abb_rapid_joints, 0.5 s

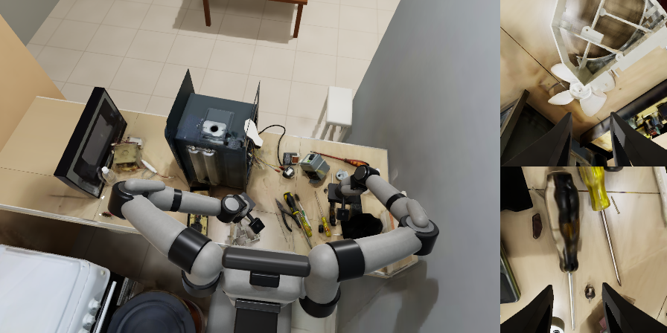R joints -69 61 -83 -90 -61 -51 -29, 362 -289 90, 2 2 -100, 3 100 2, 39. L joints -79 55 -104 -140 -25 43 -63, 255 94 133, 9 11 -99, -75 66 1, 30. Camera -123 33 1242, 46 3 -89, 9 -100 2
T_ROB_R: MoveAbsJ [-68.8,61.5,-83.3,-90.5,-60.8,-50.9,-29.0], vmax, fine, tool0;
T_ROB_R: g_MoveTo 39.2;
T_ROB_L: MoveAbsJ [-78.6,55.5,-104.2,-140.3,-24.9,43.3,-62.8], vmax, fine, tool0;
T_ROB_L: g_MoveTo 29.6;

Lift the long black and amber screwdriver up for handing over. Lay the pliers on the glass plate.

T_ROB_R: MoveAbsJ [-65.8,61.0,-84.1,-91.0,-66.7,-49.3,-26.6], vmax, fine, tool0;
T_ROB_R: g_MoveTo 39.7;
T_ROB_L: MoveAbsJ [-77.2,37.5,-99.4,-133.1,-20.3,46.8,-65.3], vmax, fine, tool0;
T_ROB_L: g_MoveTo 29.5;
